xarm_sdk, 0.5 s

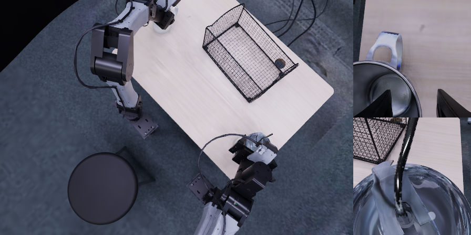R 239 -177 142, 82 19 -54, 22 -97 0, 98. L 370 421 95, 57 3 -82, 5 -100 0, 43. Camera 13 -14 913, 12 13 -99, 73 -68 0
right.set_servo_cartesian([239.1, -177.5, 142.5, -179.6, -57.4, 12.7])
right.set_gripper_position(850)
left.set_servo_cartesian([370.2, 421.3, 94.6, 180.0, -35.0, 2.7])
left.set_gripper_position(369)

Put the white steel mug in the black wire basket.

right.set_servo_cartesian([239.2, -177.5, 142.7, -179.6, -57.5, 12.7])
left.set_servo_cartesian([371.4, 422.3, 94.9, 180.5, -35.1, 2.6])
left.set_gripper_position(0)
